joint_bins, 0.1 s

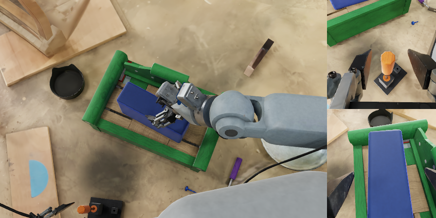R joints -23 44 -47 121 69 -39 28, 386 28 304, 43 51 -74, 76 -65 0, 93. L joints 141 -46 -66 -113 -18 -18 51, 132 290 277, 35 -68 -64, -89 -45 0, 49. Camera 109 56 1221, 26 -5 -96, -20 -98 0

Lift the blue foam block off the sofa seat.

126 128 125 124 123 132 125 232 128 128 128 128 128 128 128 121
